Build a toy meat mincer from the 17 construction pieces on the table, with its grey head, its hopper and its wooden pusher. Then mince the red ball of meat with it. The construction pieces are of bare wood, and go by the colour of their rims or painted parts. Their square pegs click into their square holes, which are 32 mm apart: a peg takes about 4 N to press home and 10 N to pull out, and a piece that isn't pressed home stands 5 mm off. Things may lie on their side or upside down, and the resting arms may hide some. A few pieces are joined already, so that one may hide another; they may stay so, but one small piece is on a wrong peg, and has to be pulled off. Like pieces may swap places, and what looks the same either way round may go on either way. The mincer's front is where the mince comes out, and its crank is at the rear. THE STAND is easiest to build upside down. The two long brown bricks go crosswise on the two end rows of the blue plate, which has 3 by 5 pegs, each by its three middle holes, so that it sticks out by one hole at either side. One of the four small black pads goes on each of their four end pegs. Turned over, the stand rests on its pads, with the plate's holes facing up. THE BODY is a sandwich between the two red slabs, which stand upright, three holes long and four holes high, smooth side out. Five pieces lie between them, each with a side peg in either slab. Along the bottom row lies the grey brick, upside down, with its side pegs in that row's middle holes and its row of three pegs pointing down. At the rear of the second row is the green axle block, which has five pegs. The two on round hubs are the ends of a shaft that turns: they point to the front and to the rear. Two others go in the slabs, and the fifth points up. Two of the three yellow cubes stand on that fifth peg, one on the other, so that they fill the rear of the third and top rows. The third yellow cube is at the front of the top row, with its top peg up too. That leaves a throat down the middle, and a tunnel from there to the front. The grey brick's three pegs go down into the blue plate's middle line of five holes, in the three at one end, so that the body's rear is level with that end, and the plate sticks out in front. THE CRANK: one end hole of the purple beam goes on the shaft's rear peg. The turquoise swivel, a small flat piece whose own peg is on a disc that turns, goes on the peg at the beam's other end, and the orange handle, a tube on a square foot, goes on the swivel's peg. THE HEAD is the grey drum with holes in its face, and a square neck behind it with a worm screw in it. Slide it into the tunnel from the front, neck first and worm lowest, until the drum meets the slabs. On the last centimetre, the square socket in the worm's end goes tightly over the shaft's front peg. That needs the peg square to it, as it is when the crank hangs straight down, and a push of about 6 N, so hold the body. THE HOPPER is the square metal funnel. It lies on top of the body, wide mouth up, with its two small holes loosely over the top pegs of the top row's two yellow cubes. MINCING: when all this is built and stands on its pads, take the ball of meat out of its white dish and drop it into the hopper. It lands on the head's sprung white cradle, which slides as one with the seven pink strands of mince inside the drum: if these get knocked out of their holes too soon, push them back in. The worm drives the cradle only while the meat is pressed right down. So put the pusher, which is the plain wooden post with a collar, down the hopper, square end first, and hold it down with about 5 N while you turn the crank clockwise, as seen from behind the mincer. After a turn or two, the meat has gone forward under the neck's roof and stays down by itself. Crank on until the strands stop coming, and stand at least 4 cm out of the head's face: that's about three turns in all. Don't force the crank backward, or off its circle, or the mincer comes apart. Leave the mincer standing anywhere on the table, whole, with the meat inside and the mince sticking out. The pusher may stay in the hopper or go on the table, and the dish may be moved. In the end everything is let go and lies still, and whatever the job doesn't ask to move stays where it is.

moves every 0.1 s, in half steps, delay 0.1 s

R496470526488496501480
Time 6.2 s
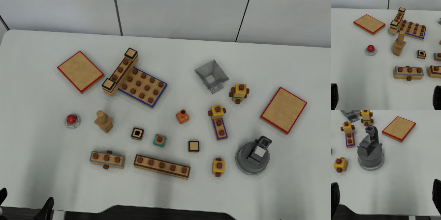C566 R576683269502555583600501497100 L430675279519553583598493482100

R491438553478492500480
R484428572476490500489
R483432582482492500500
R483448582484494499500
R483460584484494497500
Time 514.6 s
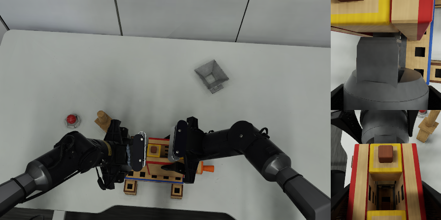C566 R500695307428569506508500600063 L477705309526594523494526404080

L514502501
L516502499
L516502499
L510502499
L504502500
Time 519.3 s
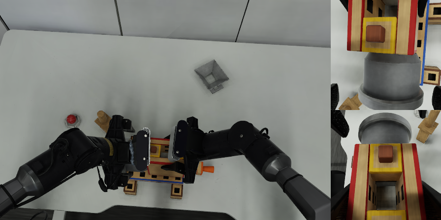C566 R500695307427568506508500600063 L480691308528592526498528404099

L447450533507470485500
L443450533507466485500
L452458524505472488500
R500498500500500500521 L448460523507470485500
R500498500500500500521 L440458523509466485500
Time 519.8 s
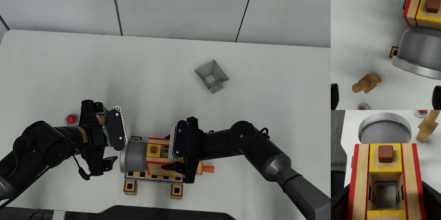C566 R500695307427568506508500600064 L469682315529588538518533408099

R500498500500500500518 L449464519507470485500
R512484495 L443470515505468486500
R524466494 L433470512507466485500
R524464494 L444476507505472488500
R524458520504506502500 L444480503505472490500
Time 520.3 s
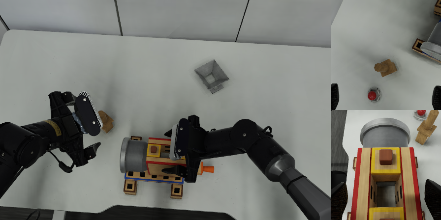C566 R501690307427568506508500600083 L456673320526582551542538417099

R522454542506512501500 L442484501505470490500
R521456550506514501500 L442488499503470488500
R518464565508518503517 L441490495503468488500
R514472573508522503517 L441494491503468488500
R513478581510524505509 L441494489505468490500
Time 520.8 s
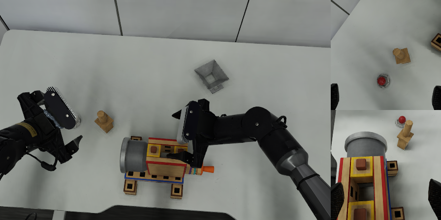C566 R504681316426566515515495599095 L445670320521579557557538427099

R516488589508526503500 L440498485505468490500
R519494597508528503500 L442502481505468490500
R519494597507530505500 L442504481503468490500
R525500596507530505500 L444506477503466490500
R529506598507532505500 L446510475503466490500
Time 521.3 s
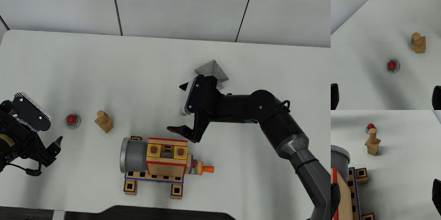C566 R507677332428562530531490595099 L433670318511577563573537442099

R529508596505532506500 L447512473503468490500
R532516594503532506500 L447516471503468490500
R536522591500532504500 L451516468505468490500
R540528589498532504500 L455518468505468492500
R544538584496532504500 L472512478503478494500
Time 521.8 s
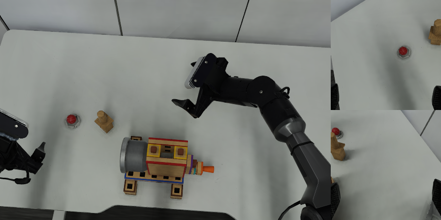C566 R513679351434560546550489586099 L421673311499575566586534462099

R547546578496532502500 L487508489501488494500
R549552574496532502500 L496502496502494496500
R550558568494532503500
R552562564492530503500
R551564558492530503500 L502504498
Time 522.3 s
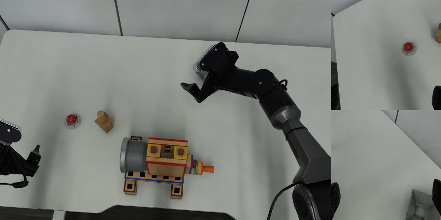C566 R520688363442561554563492577099 L419673310497575566588533467099

R551568554492528501500
R551572550492528501500
R552572546490528501500
R554574543490528501500
R554574539490526501500
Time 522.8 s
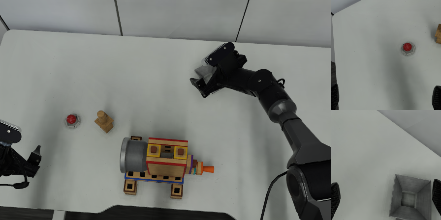C566 R529702372451565559575497566099 L419674310497574567589532468099

R551570536492524499500
R539552527496518498500
R526544524498514500500
R518540522500510500500
R516540521500510498500
